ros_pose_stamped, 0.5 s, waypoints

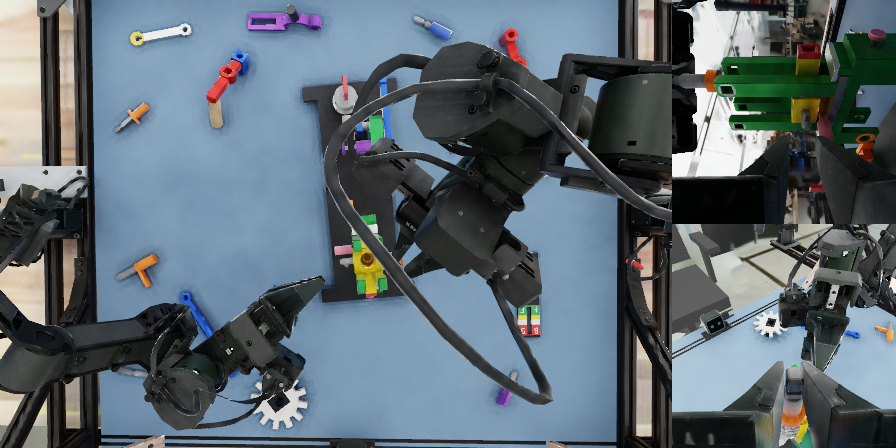R -48 -45 276, -67 55 -50, 63 78 1, 9. L -85 48 150, 59 -81 1, 0 0 -100, 16. Camera 4 2 697, -2 3 -100, 0 -100 -3
right_pose: {position: {x: -0.0481, y: -0.0453, z: 0.2763}, orientation: {x: -0.287, y: -0.816, z: -0.172, w: 0.471}}
right_gripper: {position: 0.0093}
left_pose: {position: {x: -0.0852, y: 0.0475, z: 0.1504}, orientation: {x: -0.219, y: 0.670, z: -0.674, w: 0.221}}
left_gripper: {position: 0.0162}

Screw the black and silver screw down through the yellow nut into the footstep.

right_pose: {position: {x: -0.0496, y: -0.0286, z: 0.2732}, orientation: {x: -0.288, y: -0.815, z: -0.171, w: 0.474}}
right_gripper: {position: 0.0000}
left_pose: {position: {x: -0.0852, y: 0.0475, z: 0.1504}, orientation: {x: -0.220, y: 0.670, z: -0.674, w: 0.221}}
left_gripper: {position: 0.0150}
